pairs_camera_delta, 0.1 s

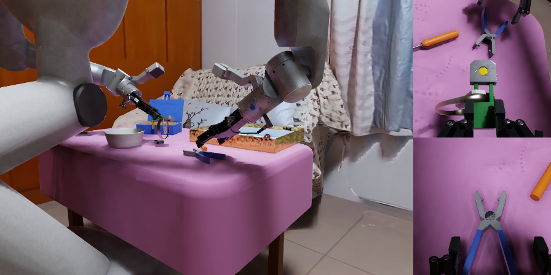R 13 8 711, -57 48 67, 73 -9 68, 68. L -155 -66 879, 65 52 -56, -48 -28 -83, 18. Camera 180, -1 -98 -17

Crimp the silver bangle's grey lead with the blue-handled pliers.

R: position x=+4 y=+7 z=-10 rotation rx=+0.0 ry=+0.5 rz=-0.2 grip=+1 | L: grip=-18
